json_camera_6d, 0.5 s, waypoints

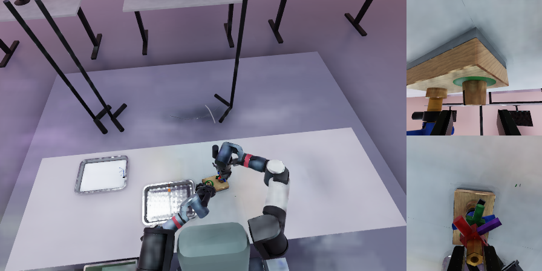R 120 227 1309, 4 53 84, 39 77 -50, 17. L 30 323 1368, 24 -20 95, -95 -24 19, 44. Camera 1422, -2 -53 -85
{"right": {"position": [0.120, 0.227, 1.309], "rotation": [0.919, -0.349, 0.181, 0.392, 0.770, -0.504], "gripper": 0.017}, "left": {"position": [0.030, 0.323, 1.368], "rotation": [-0.194, 0.950, 0.244, -0.952, -0.242, 0.188], "gripper": 0.044}}

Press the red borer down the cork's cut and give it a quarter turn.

{"right": {"position": [0.114, 0.165, 1.212], "rotation": [0.919, -0.349, 0.185, 0.393, 0.772, -0.499], "gripper": 0.000}, "left": {"position": [0.038, 0.315, 1.398], "rotation": [-0.190, 0.950, 0.246, -0.953, -0.239, 0.187], "gripper": 0.000}}
